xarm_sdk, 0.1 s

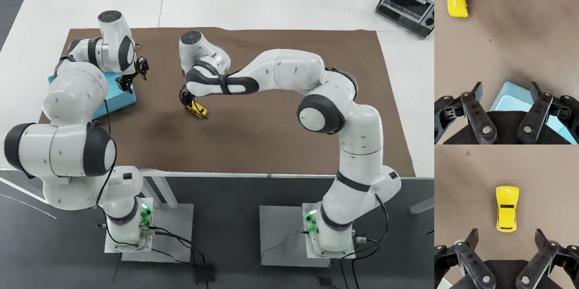R 437 142 94, -2 2 -100, 83 -56 -3, 87. L 443 375 174, 0 2 -100, -82 57 1, 76. Camera -285 21 1152, 44 2 -90, 3 -100 -1
right.set_servo_cartesian([437.0, 142.3, 94.0, -178.5, -0.5, 55.7])
right.set_gripper_position(847)
left.set_servo_cartesian([443.5, 374.8, 173.6, 179.7, 0.9, -124.9])
left.set_gripper_position(739)

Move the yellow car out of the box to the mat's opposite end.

right.set_servo_cartesian([445.0, 146.8, 84.8, -179.7, 0.2, 54.7])
right.set_gripper_position(850)
left.set_servo_cartesian([438.0, 372.8, 177.8, 179.9, -0.1, -125.2])
left.set_gripper_position(734)
